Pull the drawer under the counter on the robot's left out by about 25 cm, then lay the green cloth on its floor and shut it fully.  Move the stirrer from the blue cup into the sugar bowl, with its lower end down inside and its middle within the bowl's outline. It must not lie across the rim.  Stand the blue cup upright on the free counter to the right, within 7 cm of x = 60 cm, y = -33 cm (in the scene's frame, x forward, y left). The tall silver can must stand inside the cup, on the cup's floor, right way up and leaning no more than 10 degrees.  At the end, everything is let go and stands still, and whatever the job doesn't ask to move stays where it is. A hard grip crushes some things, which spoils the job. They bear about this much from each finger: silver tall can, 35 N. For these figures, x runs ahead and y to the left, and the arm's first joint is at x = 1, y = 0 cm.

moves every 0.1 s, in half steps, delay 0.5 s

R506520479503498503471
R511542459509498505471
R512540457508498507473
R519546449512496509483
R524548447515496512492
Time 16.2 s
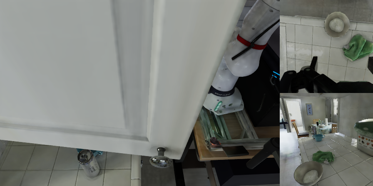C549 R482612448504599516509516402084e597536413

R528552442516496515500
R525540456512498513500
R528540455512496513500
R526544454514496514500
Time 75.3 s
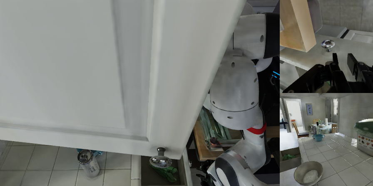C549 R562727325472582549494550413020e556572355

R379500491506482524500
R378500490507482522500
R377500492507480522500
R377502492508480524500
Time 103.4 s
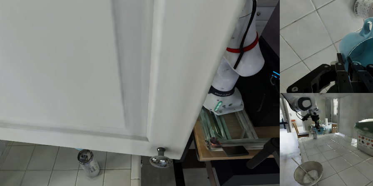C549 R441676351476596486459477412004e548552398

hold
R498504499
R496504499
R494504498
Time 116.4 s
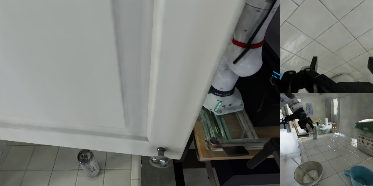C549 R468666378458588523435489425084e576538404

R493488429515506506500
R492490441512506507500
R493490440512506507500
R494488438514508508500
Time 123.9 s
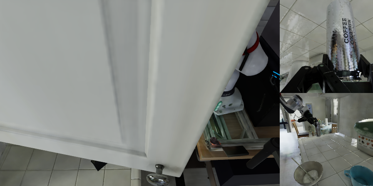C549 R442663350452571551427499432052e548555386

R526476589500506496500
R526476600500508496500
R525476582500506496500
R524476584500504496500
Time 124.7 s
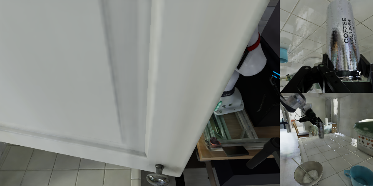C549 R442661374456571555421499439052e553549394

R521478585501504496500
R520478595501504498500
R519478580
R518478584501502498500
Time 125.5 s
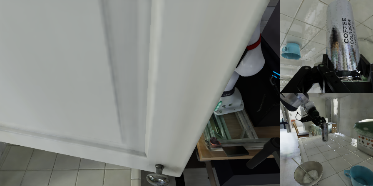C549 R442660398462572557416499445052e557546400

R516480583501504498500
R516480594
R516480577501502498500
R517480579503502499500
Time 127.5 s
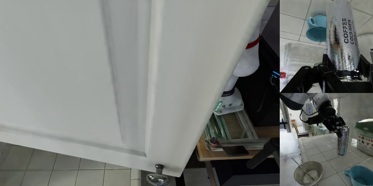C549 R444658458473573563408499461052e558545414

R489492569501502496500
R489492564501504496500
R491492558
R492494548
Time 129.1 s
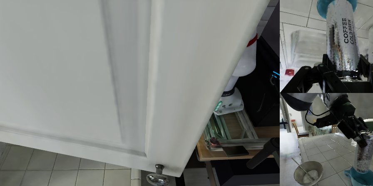C549 R444657487478571566405499469052e553548421

R498494506
R499496504
hold
hold
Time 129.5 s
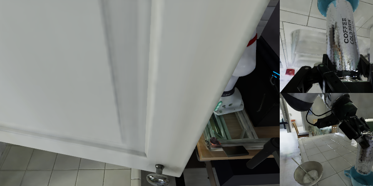C549 R443658488478572566405500469052e553548421

hold
hold
R500524500
R499548502
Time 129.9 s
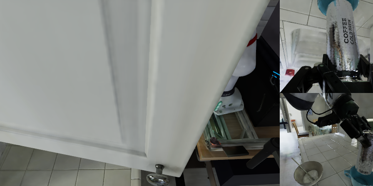C549 R443657489479572566405500469052e553548421

R500570504
R498582506
R495568507
R492550505505502504500
R490532505505500504500
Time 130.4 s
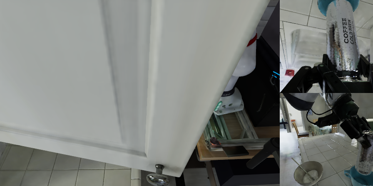C549 R443658489479573565405501469052e552549421

R490520503504500506500
R493518502504500506500
R495518502505500504500
R495516502505500504500
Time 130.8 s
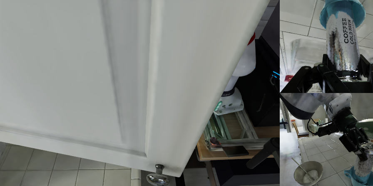C549 R444671489480574564405502469052e547553423

R493514502505500504500
R493510502505500504500
R496508500504500506500
R496506500504500506500
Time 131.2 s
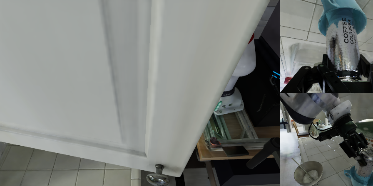C549 R444675489480574564405502469052e544555423

R498506499
R498506499503500503532
R498506499503500503532
R498504499503500503530
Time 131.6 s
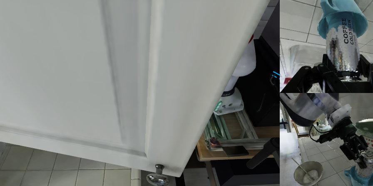C549 R443676489480574565405502469052e543556423

R498502499503500503521
R503478480503500503512
R510456461
R521424438
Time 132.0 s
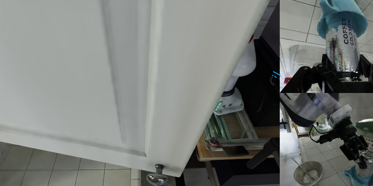C549 R443677490480573565405501469059e542556423

R537396420
R553380417
R563374417500506496500
R564394432498504493500
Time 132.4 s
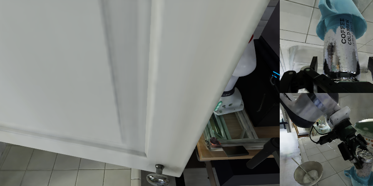C549 R442677488478573565405500468084e543555422

R564416449499504491500
R558450471499504491500
R551476483499504491500
R544492491499504491500
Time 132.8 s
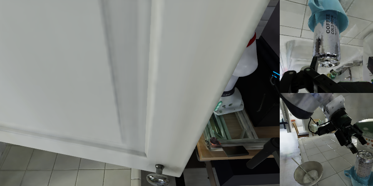C549 R441663477475571566405497468084e550550418

R539498493499504491500
R537496493499504491500
R534494494499504491500
R528492494498502493500
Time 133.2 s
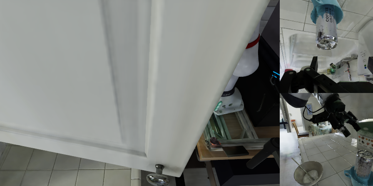C549 R444653472475571566405496468084e558545416

R521492495
R513494499
R506498500
hold
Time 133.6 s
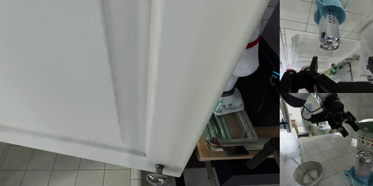C549 R446653472477571566405498469084e559544416

R497504503
R495504502
R495502502
R494502500
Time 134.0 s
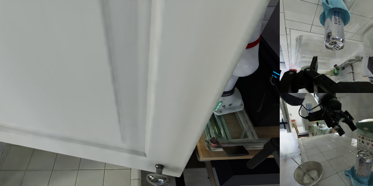C549 R449652471479572566405500469084e562543415

R494502500
R494502500
R496502500
R495502502
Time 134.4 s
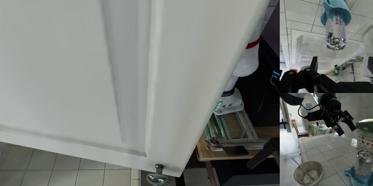C549 R449652471479572566405500469084e562543416

R495502502
R495502502
R495502502
R496502500
R496502500
R494502500
R496502500
R496500500
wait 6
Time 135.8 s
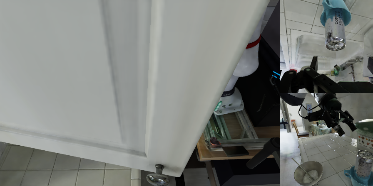C549 R449652471479572566405500469084e562543416

hold
hold
hold
hold
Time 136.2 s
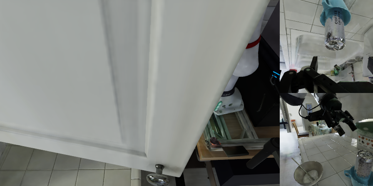C549 R449652471479572566405500469084e561543416

hold
hold
hold
hold
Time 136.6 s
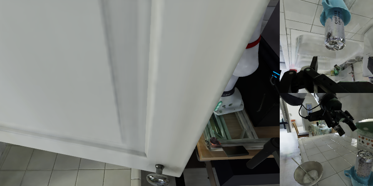C549 R449652471479572566405500469084e561543416

hold
hold
hold
hold
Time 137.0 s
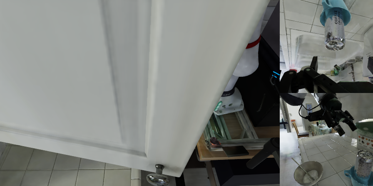C549 R449652471479572566405500469084e561543416

done
